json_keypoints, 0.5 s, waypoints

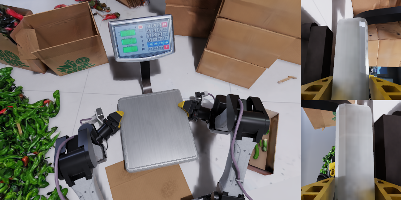R 417 -202 81, 61 78 -14, -1 -17 -99, 40. L 453 80 86, 57 -81 -15, 0 -18 98, 38. Camera 97 23 896, 44 -11 -89, -28 -96 -2
{"right": {"points": [343.4, -295.3, 97.8, 417.2, -196.8, 110.3, 416.4, -207.0, 51.1]}, "left": {"points": [385.0, 177.0, 103.4, 453.0, 74.5, 114.5, 452.9, 84.9, 57.1]}}

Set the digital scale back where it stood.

{"right": {"points": [358.4, -353.3, 103.9, 430.6, -257.0, 100.4, 431.6, -260.5, 80.7]}, "left": {"points": [368.7, 119.0, 101.0, 424.5, 12.7, 92.0, 425.3, 16.7, 72.4]}}
